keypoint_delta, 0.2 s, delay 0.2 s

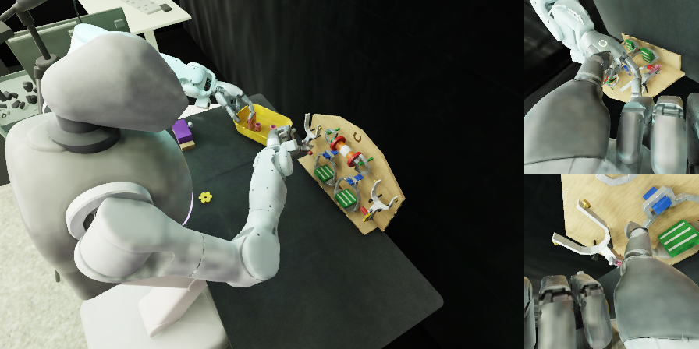R 142 739 777, 85 -2 52, 52 -1 -85, 90, tips -63 -46 200, -63 -153 199, -27 -79 96, -7 -82 91, 12 -87 82. L -70 709 836, 39 59 -71, 71 30 63, 43, tips -54 69 196, -53 123 197, -26 79 97, -7 82 92, 11 86 82. Camera 926, 0 78 63, 100 0 0

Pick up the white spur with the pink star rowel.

R491494519504504499503505488t500500500i500501500 L500500500503501503497499497m500500500l500500500
